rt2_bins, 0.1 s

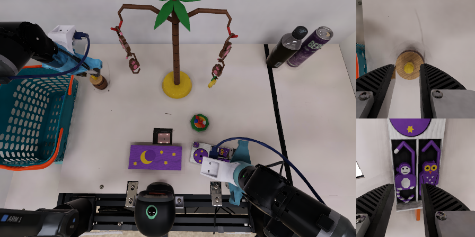R 142 -188 44, 16 -5 -99, 97 -18 17, 34. L 443 284 94, 29 0 -96, -1 -100 0, 29. Camera 140 -27 583, 28 1 -96, 1 -100 -1

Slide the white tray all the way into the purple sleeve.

0 128 128 128 128 128 128 166 128 128 128 128 128 128 174
